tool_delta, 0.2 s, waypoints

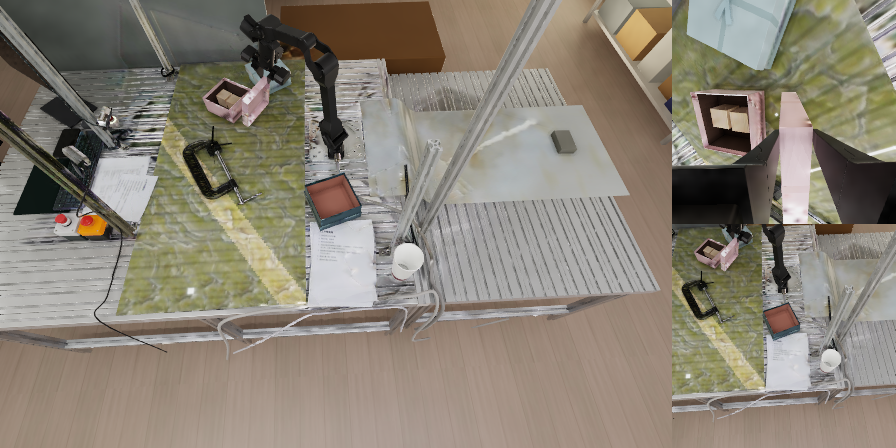R -279 900 1099, -23 96 17, 84 29 -47, 26. Camera 1084, 0 89 45, 100 0 0

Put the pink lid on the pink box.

R495492480531503497493
